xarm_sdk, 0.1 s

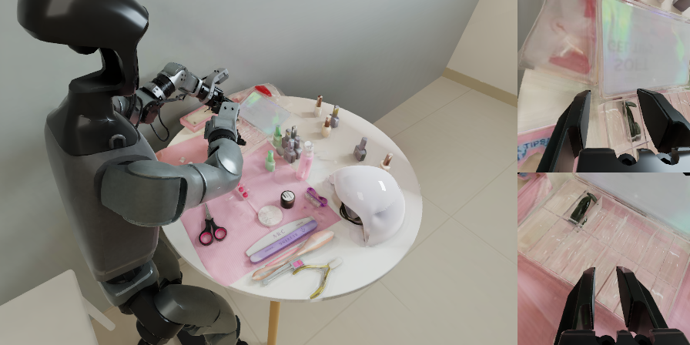R 333 142 24, 56 43 -71, 61 -79 0, 19. L 404 245 42, 69 -32 -65, -6 -92 39, 45. Camera -37 -431 626, 42 52 -74, 78 -63 0
right.set_servo_cartesian([333.4, 141.7, 24.1, 179.7, -44.6, 38.1])
right.set_gripper_position(199)
left.set_servo_cartesian([403.7, 245.4, 41.7, 149.2, -40.9, 17.3])
left.set_gripper_position(466)

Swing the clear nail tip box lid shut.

right.set_servo_cartesian([330.5, 139.0, 19.4, 179.0, -43.1, 38.3])
right.set_gripper_position(206)
left.set_servo_cartesian([403.7, 245.3, 41.7, 149.2, -40.9, 17.3])
left.set_gripper_position(468)
